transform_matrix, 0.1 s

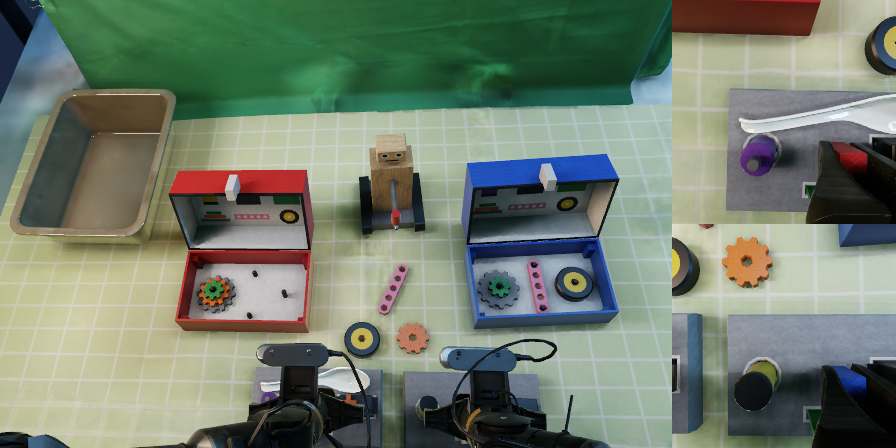R 166 -106 45, 37 0 -93, 0 -100 0, 18. L 167 113 44, 38 0 -92, 1 -100 0, 18. Camera -2 5 851, 49 10 -87, 5 -100 -8
right matrix: 0.927 0.005 0.374 0.166 0.004 -1.000 0.003 -0.106 0.374 -0.001 -0.927 0.045; gripper: 0.018
left matrix: 0.925 0.006 0.381 0.167 0.006 -1.000 0.001 0.113 0.381 0.001 -0.925 0.044; gripper: 0.018

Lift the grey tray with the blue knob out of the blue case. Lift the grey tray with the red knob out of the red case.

right matrix: 0.926 0.015 0.377 0.168 0.015 -1.000 0.004 -0.106 0.377 0.002 -0.926 0.045; gripper: 0.000
left matrix: 0.928 0.002 0.373 0.167 0.002 -1.000 0.000 0.112 0.373 0.001 -0.928 0.044; gripper: 0.000
